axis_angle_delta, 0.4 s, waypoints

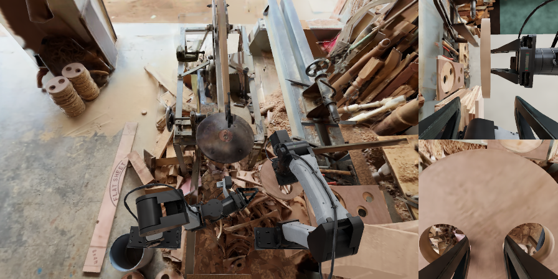R 206 -248 107, 4 -21 -98, -98 -17 0, 39. L 142 -128 100, 45 -89 -1, 1 -1 100, 63. Camera -89 41 923, 49 0 -87, 1 -100 1

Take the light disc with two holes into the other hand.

right position: 0.0 0.0 0.0; rotation: -0.16 0.99 0.03 0.1; gripper: 0.0
left position: 3.0 -6.5 -0.3; rotation: 0.82 -0.56 -0.13 0.2; gripper: 6.2
